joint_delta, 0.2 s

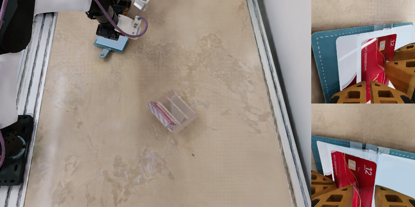R joints 55 124 88 -32 -6 73, 269 106 23, 13 35 -93, -27 -89 -38, 20. L joints -7 112 60 -48 43 13, 271 158 22, -20 -66 -72, -21 -69 69, 0. Camera 382 -537 753, 2 44 -90, 100 -3 1

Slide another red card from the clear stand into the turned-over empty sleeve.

R501500502507495503496 L500497502494484504500
